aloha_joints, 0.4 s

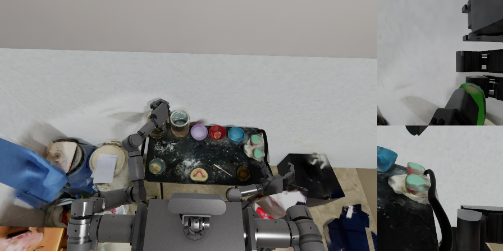R joints -110 105 -141 105 51 117 129, 359 -439 155, 94 -3 -33, 14 94 30, 124, tips -60 -28 152, -103 -169 146, -79 -190 142, -6 -90 64. L joints -112 -107 -103 90 -33 -51 -49, 662 249 233, 42 78 -46, 91 -37 18, 0, tips -57 102 104, -55 108 108, -25 112 105, -11 105 32. Camera -86 26 1335, 51 0 -86, 3 -100 1
[-1.954, -1.869, -1.802, 1.566, -0.576, -0.896, -0.848, 0.00, -0.057, 0.102, 0.104, -0.055, 0.108, 0.108, -0.025, 0.112, 0.105, -0.011, 0.105, 0.032, -1.928, 1.835, -2.456, 1.834, 0.898, 2.038, 2.254, 1.00, -0.060, -0.028, 0.152, -0.103, -0.169, 0.146, -0.079, -0.190, 0.142, -0.006, -0.090, 0.064]

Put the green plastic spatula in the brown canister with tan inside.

[-1.923, -1.845, -1.788, 1.521, -0.638, -0.841, -0.801, 0.00, -0.057, 0.102, 0.105, -0.055, 0.108, 0.108, -0.025, 0.113, 0.106, -0.011, 0.105, 0.032, -1.928, 1.835, -2.456, 1.834, 0.898, 2.038, 2.254, 1.00, -0.060, -0.028, 0.152, -0.103, -0.169, 0.146, -0.079, -0.190, 0.142, -0.006, -0.090, 0.064]
